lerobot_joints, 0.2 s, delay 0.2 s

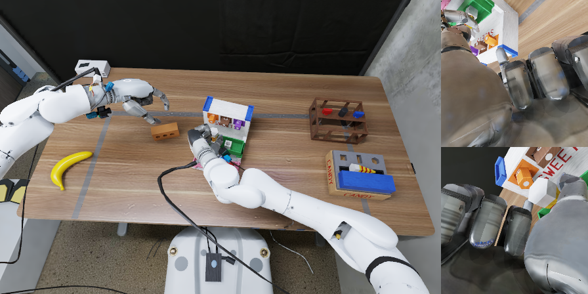R joints -15 -31 -70 -110 -113 22 46, 590 26 130, 84 -47 -27, -49 -87 -1, 43, tips -66 -138 231, -63 -192 231, -28 -145 132, -7 -147 129, 13 -153 122. L joints -3 67 66 -82 -6 -30 -26, 591 190 234, -11 -32 -94, 94 -33 0, 42, tips -70 142 219, -71 194 220, -33 152 123, -12 153 120, 8 159 113. Camera 157 1 848, 46 0 -89, 1 -100 0
{"right_j1.pos": -14.9, "right_j2.pos": -30.6, "right_j3.pos": -70.4, "right_j4.pos": -109.7, "right_j5.pos": -113.4, "right_j6.pos": 21.7, "right_j7.pos": 45.5, "right_grip.pos": 46, "right_thumb_x.pos": -66.2, "right_thumb_y.pos": -138.2, "right_thumb_z.pos": 230.8, "right_index_x.pos": -63.4, "right_index_y.pos": -191.6, "right_index_z.pos": 231.4, "right_middle_x.pos": -28.2, "right_middle_y.pos": -145.2, "right_middle_z.pos": 131.7, "right_ring_x.pos": -7.2, "right_ring_y.pos": -146.8, "right_ring_z.pos": 129.1, "right_little_x.pos": 12.6, "right_little_y.pos": -152.9, "right_little_z.pos": 122.1, "left_j1.pos": -3.2, "left_j2.pos": 67.2, "left_j3.pos": 66.2, "left_j4.pos": -82.4, "left_j5.pos": -5.6, "left_j6.pos": -29.8, "left_j7.pos": -25.7, "left_grip.pos": 44, "left_thumb_x.pos": -70.1, "left_thumb_y.pos": 141.9, "left_thumb_z.pos": 219.1, "left_index_x.pos": -70.6, "left_index_y.pos": 194.5, "left_index_z.pos": 219.9, "left_middle_x.pos": -32.6, "left_middle_y.pos": 151.8, "left_middle_z.pos": 122.5, "left_ring_x.pos": -11.6, "left_ring_y.pos": 153.2, "left_ring_z.pos": 120.2, "left_little_x.pos": 8.3, "left_little_y.pos": 159.5, "left_little_z.pos": 113.2}

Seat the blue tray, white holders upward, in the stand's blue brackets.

{"right_j1.pos": -14.8, "right_j2.pos": -30.8, "right_j3.pos": -69.7, "right_j4.pos": -113.1, "right_j5.pos": -112.0, "right_j6.pos": 23.0, "right_j7.pos": 48.8, "right_grip.pos": 50, "right_thumb_x.pos": -66.2, "right_thumb_y.pos": -138.2, "right_thumb_z.pos": 230.8, "right_index_x.pos": -63.4, "right_index_y.pos": -191.6, "right_index_z.pos": 231.4, "right_middle_x.pos": -28.2, "right_middle_y.pos": -145.2, "right_middle_z.pos": 131.8, "right_ring_x.pos": -7.2, "right_ring_y.pos": -146.8, "right_ring_z.pos": 129.1, "right_little_x.pos": 12.6, "right_little_y.pos": -152.9, "right_little_z.pos": 122.1, "left_j1.pos": -3.2, "left_j2.pos": 67.2, "left_j3.pos": 66.2, "left_j4.pos": -82.4, "left_j5.pos": -5.6, "left_j6.pos": -29.8, "left_j7.pos": -25.7, "left_grip.pos": 46, "left_thumb_x.pos": -69.7, "left_thumb_y.pos": 142.8, "left_thumb_z.pos": 219.0, "left_index_x.pos": -70.5, "left_index_y.pos": 194.3, "left_index_z.pos": 219.9, "left_middle_x.pos": -32.6, "left_middle_y.pos": 151.8, "left_middle_z.pos": 122.5, "left_ring_x.pos": -11.6, "left_ring_y.pos": 153.3, "left_ring_z.pos": 120.2, "left_little_x.pos": 8.3, "left_little_y.pos": 159.5, "left_little_z.pos": 113.2}
